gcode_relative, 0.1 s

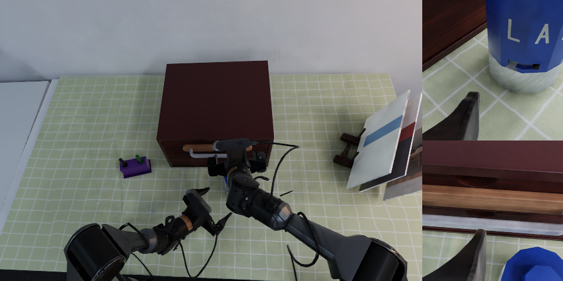R 348 4 213, 71 8 -70, 13 -99 1, 99. L 259 59 62, 63 -62 -47, -72 -70 -5, 99. Camera 3 -11 945, 47 10 -88, 7 -99 -8

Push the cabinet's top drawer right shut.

T1 G91 G1 X-2.4 Y-0.4 Z1.9 A0.0 B0.0 C0.0 S99.5
T2 G91 G1 X0.0 Y0.0 Z0.0 A0.0 B-0.2 C0.0 S99.8
